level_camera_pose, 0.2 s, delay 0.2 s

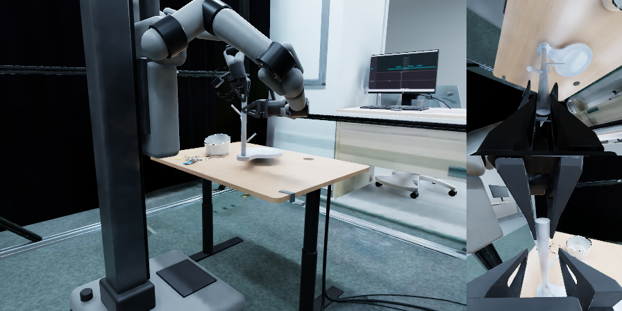R 54 82 1228, -92 8 37, 38 0 93, 54. L 43 43 1233, 25 97 -6, 25 -1 97, 20. Camera 316, 0 21 98, 100 0 0
R514521557408508537538500593054 L511511558525597494525499597020

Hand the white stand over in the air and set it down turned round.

R511521558408509538538499593055 L511511558525597494525499597000
